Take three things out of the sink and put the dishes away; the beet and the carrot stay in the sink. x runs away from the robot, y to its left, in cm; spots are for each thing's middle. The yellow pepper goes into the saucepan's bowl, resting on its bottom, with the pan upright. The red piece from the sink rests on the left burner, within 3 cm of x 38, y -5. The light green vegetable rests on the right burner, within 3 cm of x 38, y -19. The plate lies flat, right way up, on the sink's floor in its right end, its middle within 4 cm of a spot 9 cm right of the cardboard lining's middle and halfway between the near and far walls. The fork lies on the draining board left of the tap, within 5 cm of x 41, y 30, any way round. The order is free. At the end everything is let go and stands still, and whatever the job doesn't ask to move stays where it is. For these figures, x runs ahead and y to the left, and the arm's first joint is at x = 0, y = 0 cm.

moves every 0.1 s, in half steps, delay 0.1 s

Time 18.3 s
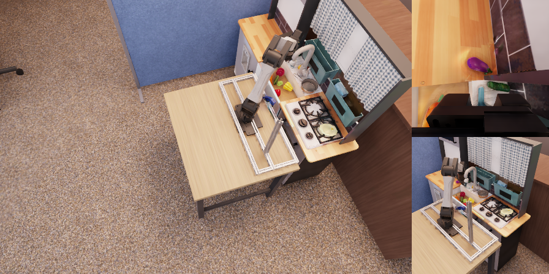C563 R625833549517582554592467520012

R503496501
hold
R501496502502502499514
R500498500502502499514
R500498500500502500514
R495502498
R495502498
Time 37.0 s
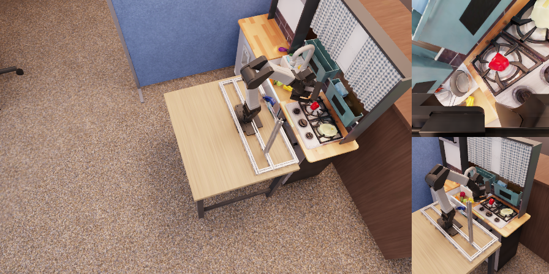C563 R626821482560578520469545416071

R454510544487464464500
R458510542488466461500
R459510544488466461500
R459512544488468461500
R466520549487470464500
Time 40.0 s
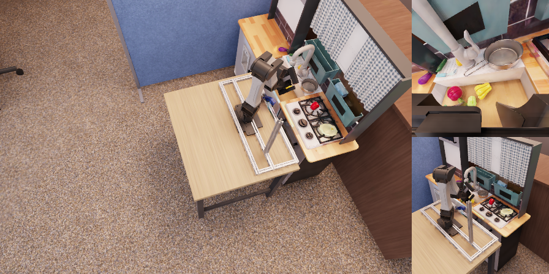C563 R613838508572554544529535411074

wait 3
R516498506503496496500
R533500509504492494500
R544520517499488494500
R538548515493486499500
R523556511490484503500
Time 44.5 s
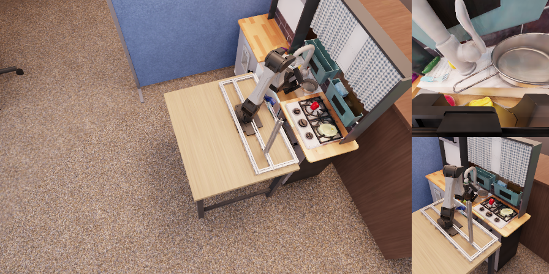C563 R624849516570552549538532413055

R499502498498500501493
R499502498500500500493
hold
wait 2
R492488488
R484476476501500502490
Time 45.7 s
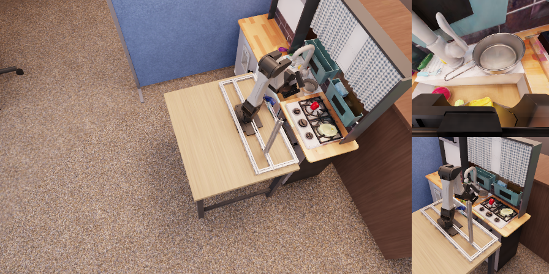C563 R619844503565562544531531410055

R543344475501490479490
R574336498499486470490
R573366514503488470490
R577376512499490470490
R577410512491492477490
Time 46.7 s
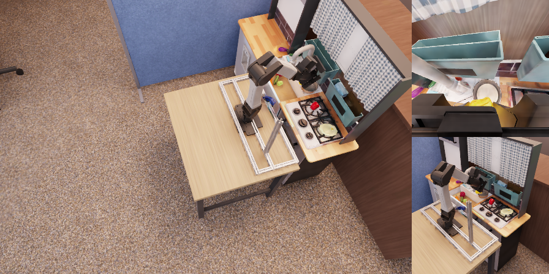C563 R638818499568561542541516410055

R556500515491502486490
R545502510493504486490
R533506509495502489490
R529500510496502491490
R526492512497502490490
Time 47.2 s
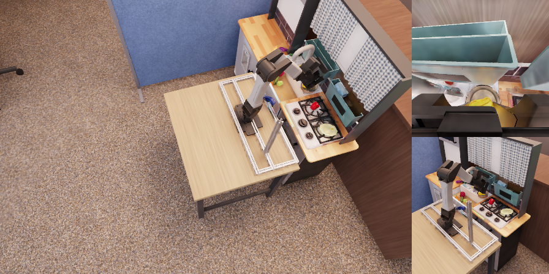C563 R645824500569563537540510409055

R524488513499502489490
R521488512501500488490
R519494511500500491490
R514500507499500494490
R512502506
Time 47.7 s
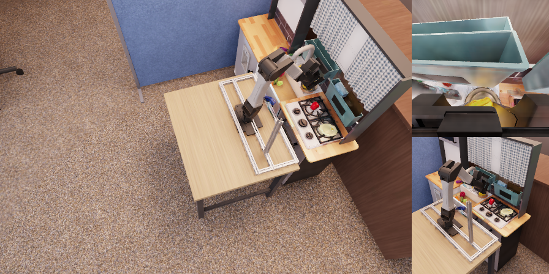C563 R646826501570561537541509409055

R509502505
R508502503
R505502502
R505502502
R505502502
R505502502
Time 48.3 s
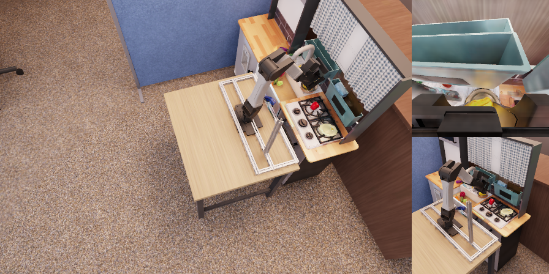C563 R647826501571560537541509409054

R505502502
R504502500
hold
hold
hold
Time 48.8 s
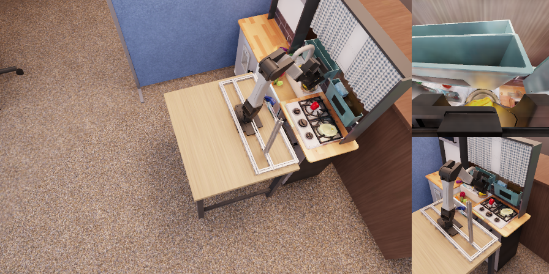C563 R647826502571560537541508409054

hold
hold
hold
hold
R499502498500502500514
R499502498500502500509
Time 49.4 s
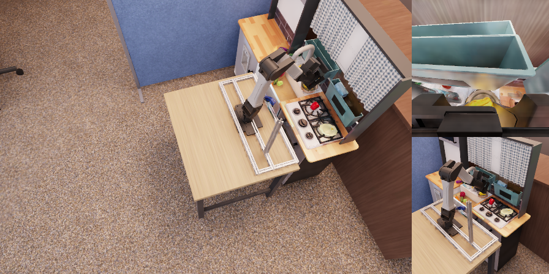C563 R648826502571559537541508409056

R499502498500500500506
R500488504
R499482507
R499482507
R498482505
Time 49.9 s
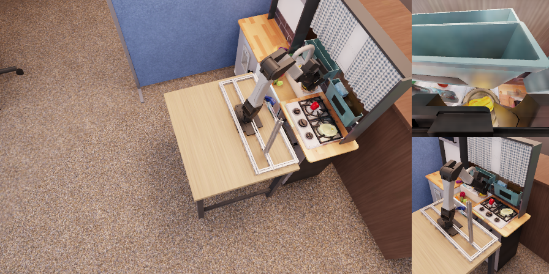C563 R648828501571562535540506409062

R500484504
R498464505
R500448504
R499434503
R505420506503500496500
R506418490497494493500
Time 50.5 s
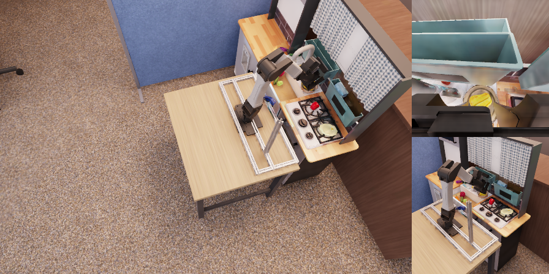C563 R645825500570563534540506408062

R504422471490490489500
R499440447479482488500
R500456431472476487500
R506468444476478487500
R500478440472474489493
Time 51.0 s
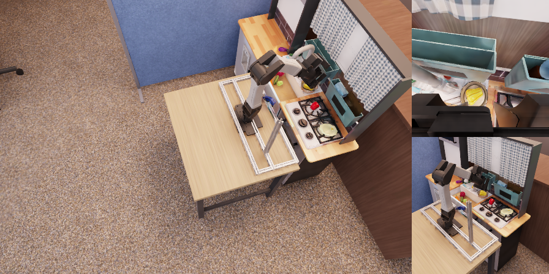C563 R643813491569565532546495412062

R489490430467472491493
R489496441473476495500
R490498436472474493493
R487500431468472493490
R486504442473478495500
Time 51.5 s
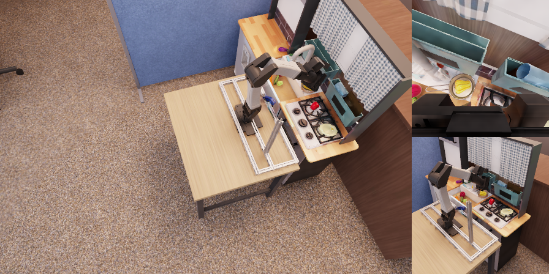C563 R642810479568566531557478421046

R489500439471474494492
R487502431466472494489
R489504441473476495500
R489500441471474494492
R486502434466470494490
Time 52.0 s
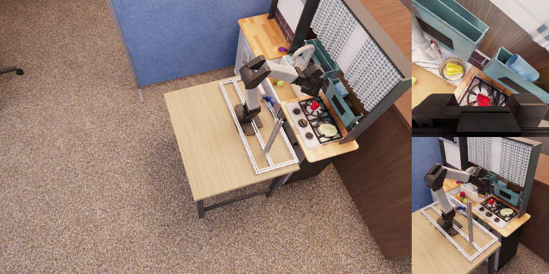C563 R639809466568568527565462434032

R487504444473476495500
R489502441471474494495
R488502433467470496493
R489504443474476497500
R490500443471472494500
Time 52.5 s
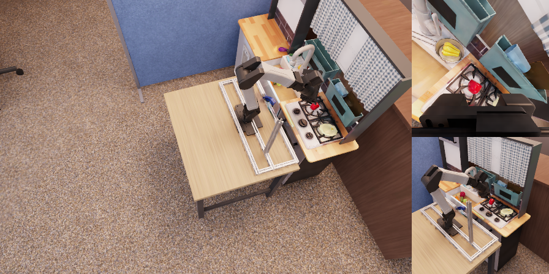C563 R637809452567571523571449451021

R487502435468470493500
R488504448473476495500
R489502445471472494500
R488502437466470494500
R488502448473476495500
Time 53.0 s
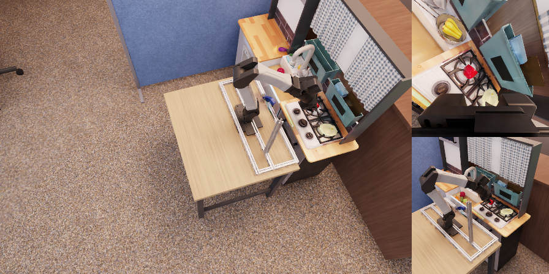C563 R635808440568571520573439470022

R490502447469472495500
R491504440467468496500
R491506449474474497500
R496510455474474497500
R499512461476474496500
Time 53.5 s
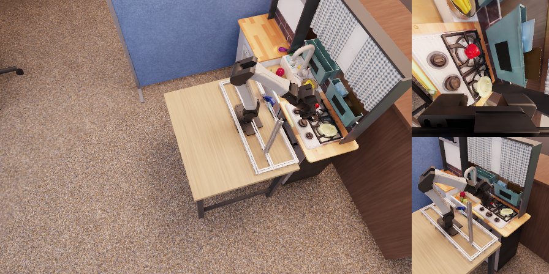C563 R634807427568571515573432492022

R499514461477476498500
R509522472481480498500
R516530483487482500500
R515538489493486503500
R506536490495490504500
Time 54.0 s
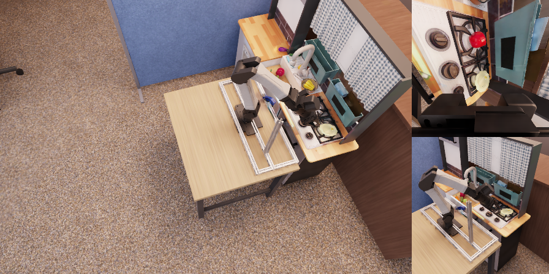C563 R635808420570570513570429509022

R506530495497494504500
R506530499
R509532500503498505500
R507534501503500507500
R506534499503500507500
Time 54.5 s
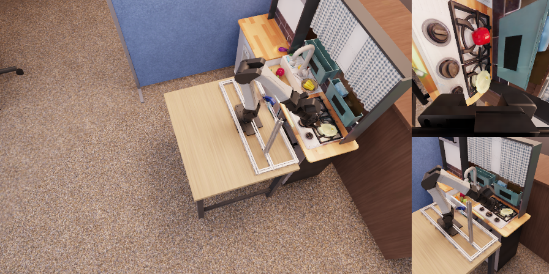C563 R637811419570570513569429513022

R503528501503500505500
R501526502503500505500
R499522503503500507500
R498522501503500507500
R498520501503500505500
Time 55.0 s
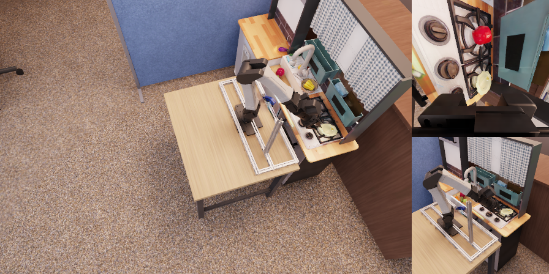C563 R638812419570570513569429513022

R498518501503500505500
R498514501
R498510501
R498506501
hold
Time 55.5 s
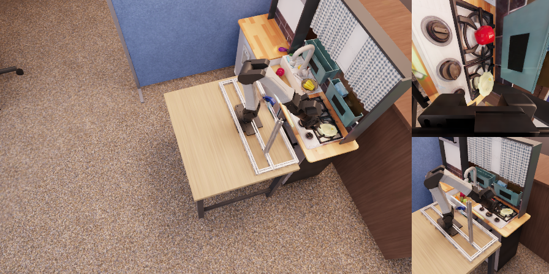C563 R638814419568572514571430512022

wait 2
R513512505502502499500
R529518510
R532528511
R524530504
R520524495500508500500
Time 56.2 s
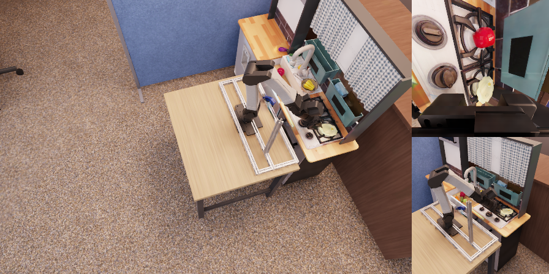C563 R643818421569571516570429513022

R515520495498508501500
R509518496499506503500
R506516495
R508512494
R511512495
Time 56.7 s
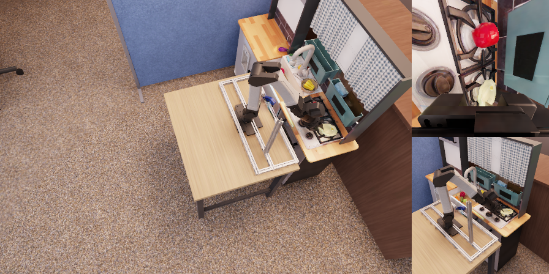C563 R646822422569571516570430511022

R511512495
R508510494
R505504493
R504500494
R504496494
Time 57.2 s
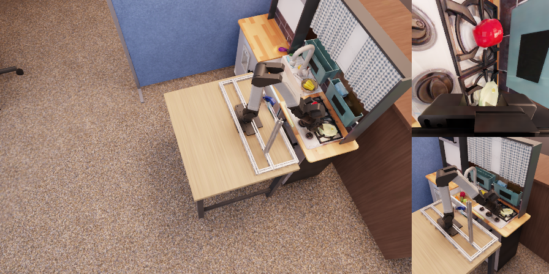C563 R647825422568571516571430511022

R502496495
R502498495
R501498493
R502498495
R500498496
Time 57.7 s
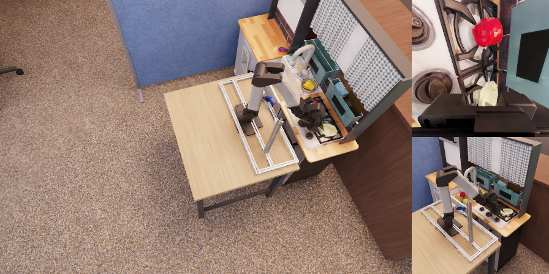C563 R647825422568571515571430511022

hold
hold
hold
R506500499
R512502501
R514506502
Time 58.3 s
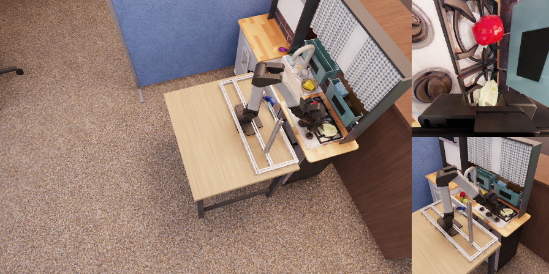C563 R647825421568572514571430511022

R516504501
R518506500
R518508500
R514508502
R509502500
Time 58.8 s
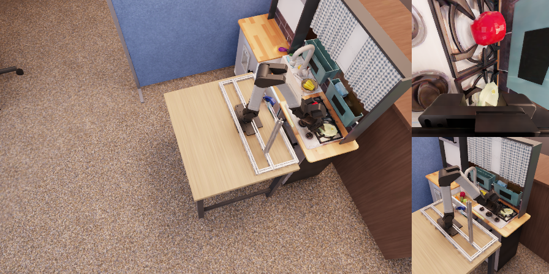C563 R649827422569571514570430511021

R507500497501502502495
R506498495501502502495
R507496497500502500494
R509492496500500500495
R509492496500500500495
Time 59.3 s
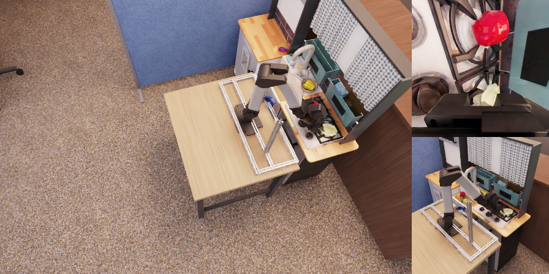C563 R649827422568572514571430511013

R505496497500500500495
R505496497499500498495
R505496497499500498495
R505496497499500498495
R504496498499500498495
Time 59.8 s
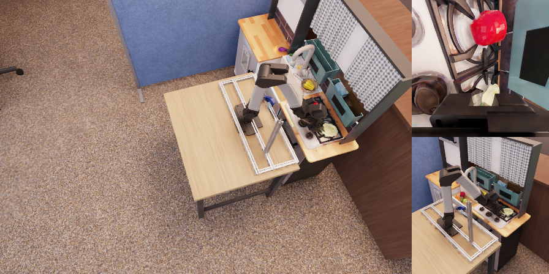C563 R650827422568572514571431511009

R504496498499500498507
R505496497
R504496498
R504496498
R504496498
R504496498
R505496497
R504496498
R504496498
R504496498
R504496498
R504496498
R504496498
R504490498
R503484496
R503478496
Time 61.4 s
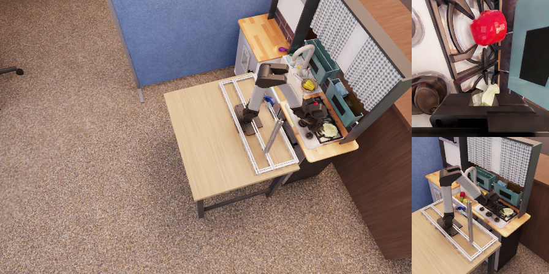C563 R650827422568572514571431511009

R503474496
R503468496
R501464497
R501460497499500494500
R503458496499500494500
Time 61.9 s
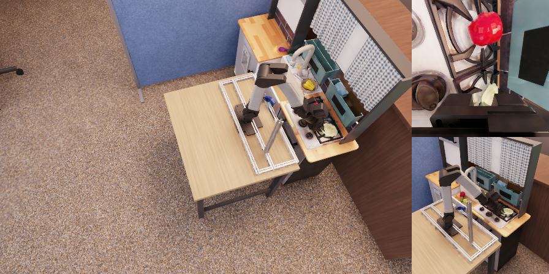C563 R650826422566574514573432510008

R502444495499500494500
R500430496498500492500
R494424505498502492500
R489424514497502490507
R472442529497508493500
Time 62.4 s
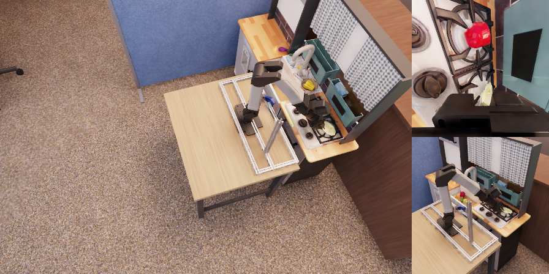C563 R648819422564575515575434509006

R459458548497510493500
R450476553497512495500
R434498552499516498500
R427506551500518500500
R423502552499520498500
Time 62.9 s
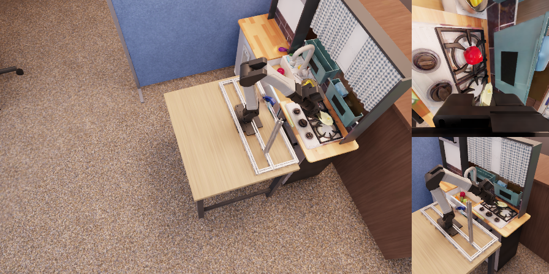C563 R641812434568572511572431509006

R442500532498518496500
R443500529498520496500
R437504535498522496500
R430502549499522494500
R446502526501522493500
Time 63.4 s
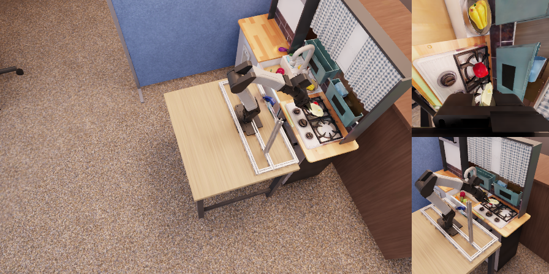C563 R631810446570571506571430506006

R449504522503524492500
R444508531503524492500
R437510548505522491500
R451508523505522493500
R454510520505526493500
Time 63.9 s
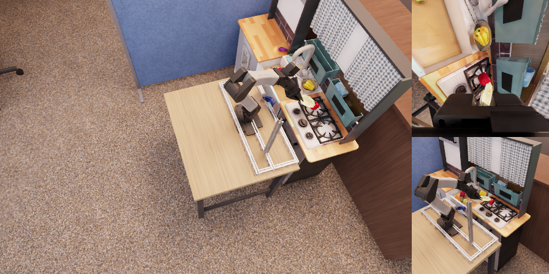C563 R622809459573568502568427502006

R453514531506526495500
R451518550509524496500
R469506533512522492500
R478496542515524490500
R474498552514524493500
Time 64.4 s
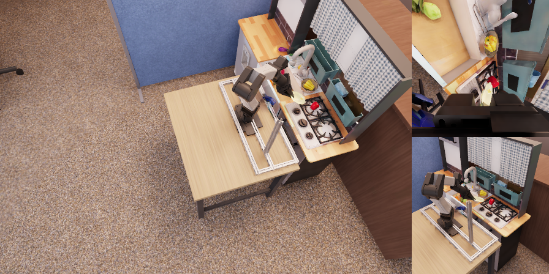C563 R612813468573568495568427496006

R467508571513524496500
R477504549515522495500
R480508552518524496500
R479512559515524499500
R477522577514524502500
